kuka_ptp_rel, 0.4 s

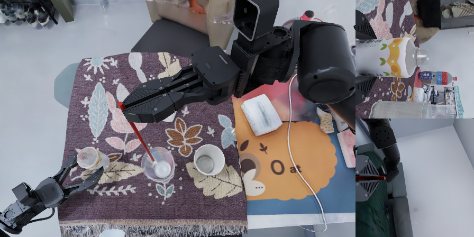R joints -63 -42 46 -116 -91 37 43, 309 102 471, -38 93 0, 90 37 -22, 6. L joints -14 88 -86 -91 56 -65 -17, 293 305 83, 62 -75 -23, -77 -64 -1, 62. Camera 188 37 761, 33 -2 -94, -6 -100 0

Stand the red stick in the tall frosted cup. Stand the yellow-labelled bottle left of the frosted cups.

R: PTP_REL {A1 5.86, A2 -1.87, A3 1.88, A4 -1.81, A5 5.91, A6 -4.61, A7 2.82}
R: GRIP(0.0)
L: PTP_REL {A1 0.29, A2 -2.88, A3 -0.37, A4 3.63, A5 0.35, A6 -1.02, A7 -0.58}
L: GRIP(49.2)
